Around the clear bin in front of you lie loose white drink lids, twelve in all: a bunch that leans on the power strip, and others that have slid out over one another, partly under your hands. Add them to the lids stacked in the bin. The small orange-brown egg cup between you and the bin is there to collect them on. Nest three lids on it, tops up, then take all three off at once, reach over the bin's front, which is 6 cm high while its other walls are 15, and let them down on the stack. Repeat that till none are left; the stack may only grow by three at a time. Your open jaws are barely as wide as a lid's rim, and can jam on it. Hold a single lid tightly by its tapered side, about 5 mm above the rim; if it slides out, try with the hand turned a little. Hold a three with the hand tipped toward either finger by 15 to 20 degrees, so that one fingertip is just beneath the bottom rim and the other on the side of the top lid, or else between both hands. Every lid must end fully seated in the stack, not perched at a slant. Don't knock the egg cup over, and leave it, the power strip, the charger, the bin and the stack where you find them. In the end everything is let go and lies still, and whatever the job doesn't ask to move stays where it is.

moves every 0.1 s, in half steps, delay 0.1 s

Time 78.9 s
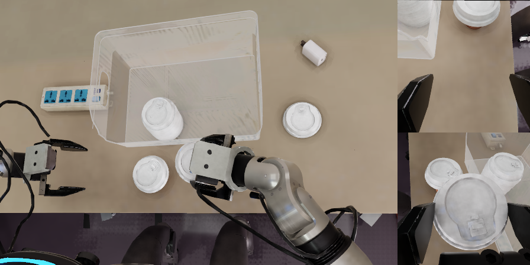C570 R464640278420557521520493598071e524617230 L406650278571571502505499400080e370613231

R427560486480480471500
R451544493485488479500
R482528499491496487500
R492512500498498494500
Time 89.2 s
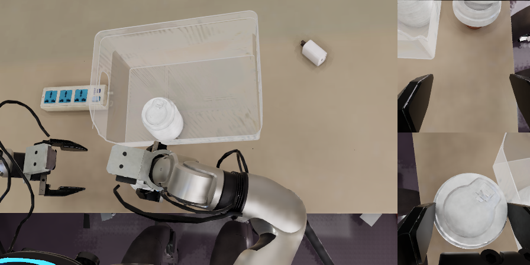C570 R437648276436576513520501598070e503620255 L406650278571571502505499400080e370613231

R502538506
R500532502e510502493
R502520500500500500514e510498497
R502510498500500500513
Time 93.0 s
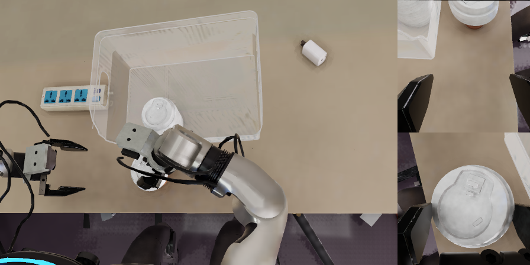C570 R438656279440580490530534589075e496616259 L406650278571571502505499400080e370613231

R539440556496522502500
R563454586496536502500
R576466606496544502500
R568480594498538500500
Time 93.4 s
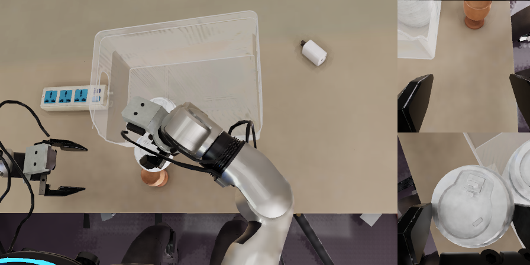C570 R445646290439579498542535584075e498609260 L406650278571571502505499400080e370613231

R556490573498530498500
R532496538500516498500
R517498519500508498500
R506500506
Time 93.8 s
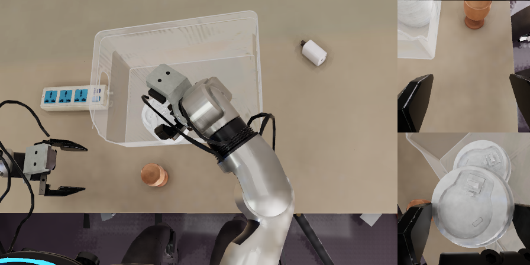C570 R453644301439579507554536576075e498605261 L406650278571571502505499400080e370613231

R504500504
hold
hold
hold
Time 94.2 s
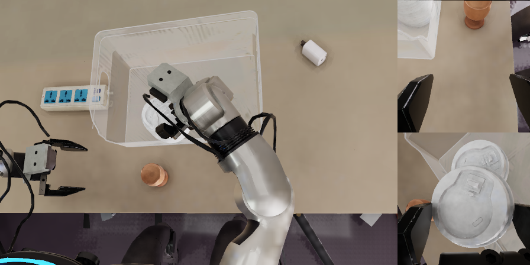C570 R453644301439579507555536576075e498605261 L406650278571571502505499400080e370613231

hold
hold
hold
R481500517498510500500
R460500532496518502500
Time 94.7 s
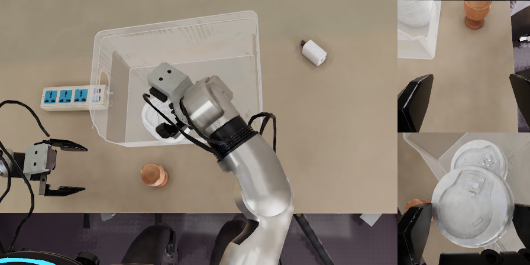C570 R453644302440579507555535576075e496605261 L406650278571571502505499400080e370613231

R448502543494526502500
R453504547494530502500
R474518532496522500500
R495530518498514500500
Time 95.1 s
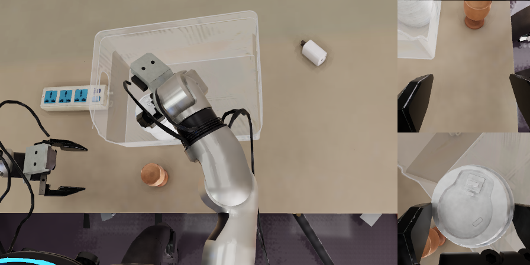C570 R443644308440579512563538568075e486603264 L406650278571571502505499400080e370613231

R506532508
R500528502
R500518500500500500514
R500510500500498500507
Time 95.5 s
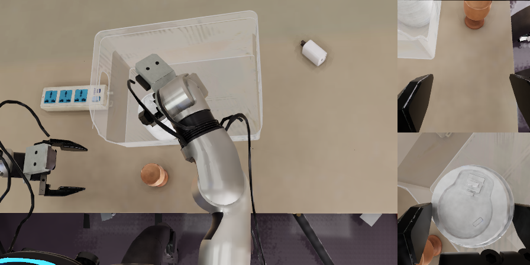C570 R444649309440579515567538564076e483605264 L406650278571571502505499400080e370613231

R500506498500498500505
R502506498
R508504494
R515504491
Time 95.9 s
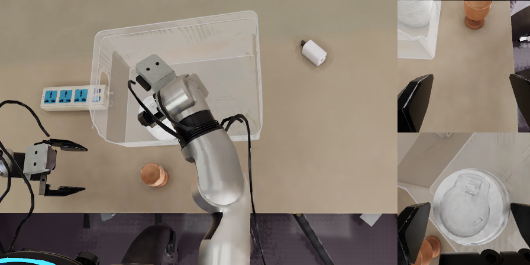C570 R444650310440579515566538565081e484606264 L406650278571571502505499400080e370613231

R519480479500500502500
R516456469504500508500
R517440457519498517500
R513434449533494524500
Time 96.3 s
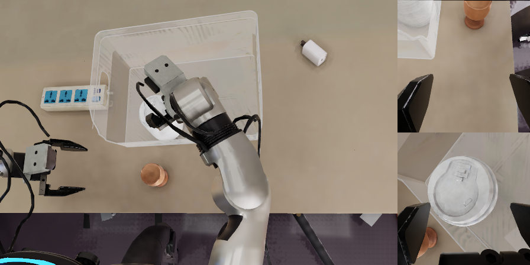C570 R449647307441579519568536564081e493609261 L406650278571571502505499400080e370613231

R532448440551492521500
R548458435565492518500
R562472436571494514500
R557470441573494512500
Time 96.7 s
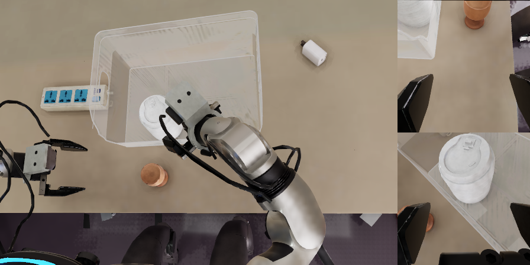C570 R459644296435566536565524572081e511620248 L406650278571571502505499400080e370613231

R542470459563496508500
R529468474551496507500
R512470491532496506500
R508480498516498501500
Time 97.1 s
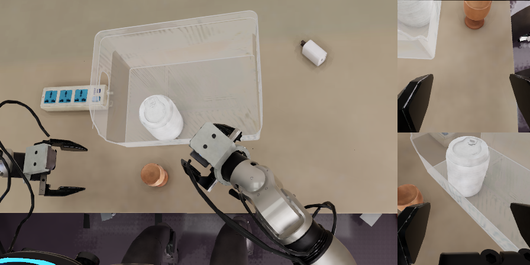C570 R467643288431550553563505578081e522625229 L406650278571571502505499400080e370613231

R502488502508500502500
R504498500
hold
hold
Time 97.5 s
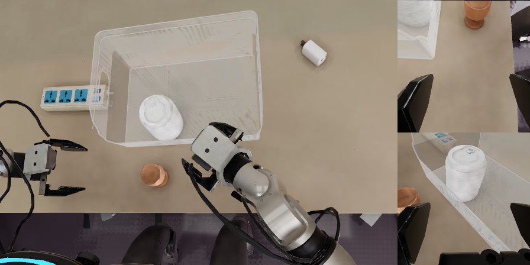C570 R467641289430546555562501578081e522625227 L406650278571571502505499400080e370613231

hold
hold
hold
hold
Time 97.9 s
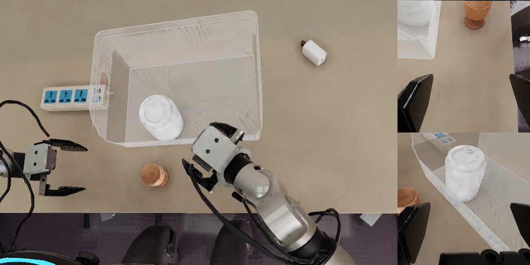C570 R467641289430546555563501578081e522625227 L406650278571571502505499400080e370613231

hold
hold
hold
hold
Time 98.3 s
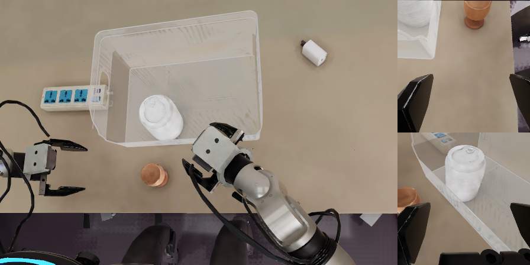C570 R467641289430546555563501578081e522625226 L406650278571571502505499400080e370613231

hold
hold
hold
hold
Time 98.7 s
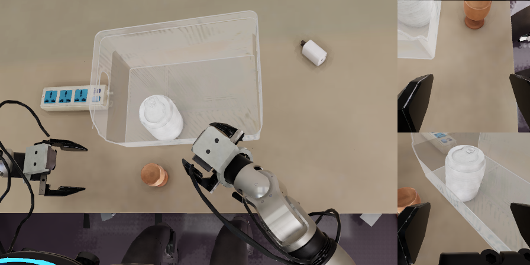C570 R467641289430546555563501578081e522625226 L406650278571571502505499400080e370613231

hold
hold
hold
hold
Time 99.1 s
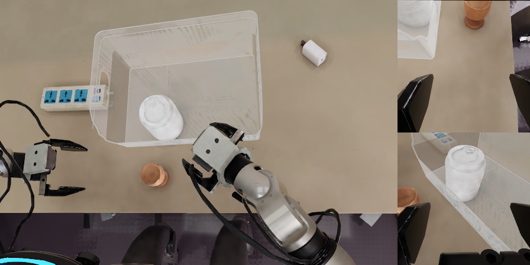C570 R467641289430546555563501578081e522625226 L406650278571571502505499400080e370613231

done
